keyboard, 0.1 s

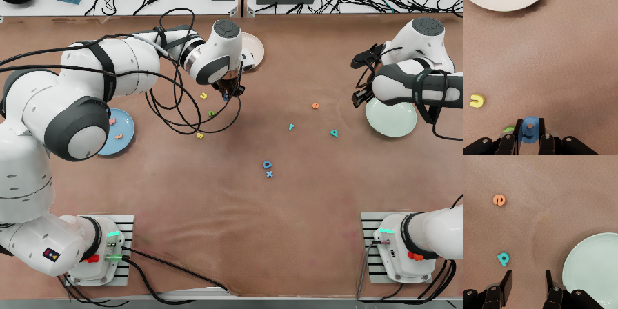R 450 872 484, -1 100 0, 91 1 42, 44. L -28 927 546, -1 100 4, 92 3 -40, 23. Camera 1027, -1 95 32, 100 1 0

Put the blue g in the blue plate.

R> x1 L> a28 s4 x23
